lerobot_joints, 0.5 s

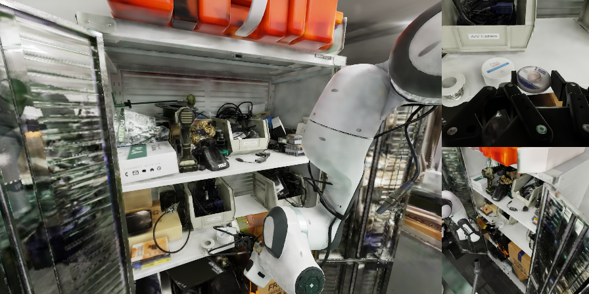R joints 13 36 4 -127 -148 124 -14, 645 95 86, 91 -19 -36, -20 -98 1, 46. Camera 162 450 545, 86 -46 -21, -47 -88 0
{"j1.pos": 12.5, "j2.pos": 35.7, "j3.pos": 3.6, "j4.pos": -127.0, "j5.pos": -147.5, "j6.pos": 123.9, "j7.pos": -14.4, "grip.pos": 53}

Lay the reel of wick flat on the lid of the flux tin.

{"j1.pos": 14.2, "j2.pos": 40.0, "j3.pos": 3.4, "j4.pos": -123.8, "j5.pos": -152.4, "j6.pos": 120.7, "j7.pos": -13.2, "grip.pos": 8}
